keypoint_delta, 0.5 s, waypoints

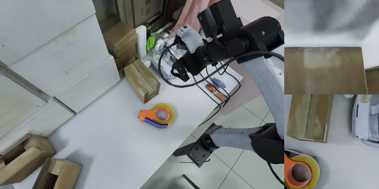R 141 441 314, -34 87 35, 73 1 69, 98. L -363 692 -198, 5 73 68, -99 -4 12, 98. Camera 750, 0 91 41, 100 0 0

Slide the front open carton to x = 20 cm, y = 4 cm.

R500500500 L504502501505499503506489508
